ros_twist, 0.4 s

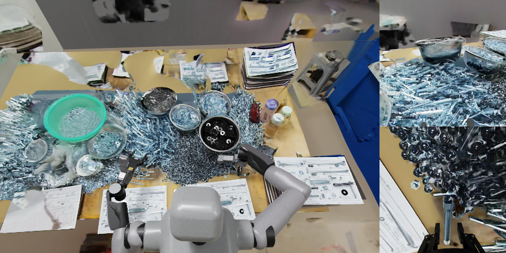R 407 -294 26, -3 -10 -99, 95 -31 1, 29. L 461 315 179, 92 -28 -27, -28 -96 3, 70. Camera -87 44 1363, 53 -2 -85, -1 -100 1

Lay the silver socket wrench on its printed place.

right_twist: {linear: {x: -0.001, y: 0.000, z: -0.022}, angular: {x: 0.00, y: 0.00, z: 0.00}}
right_gripper: {position: 0.029}
left_twist: {linear: {x: 0.000, y: 0.000, z: 0.000}, angular: {x: 0.00, y: 0.00, z: 0.00}}
left_gripper: {position: 0.070}
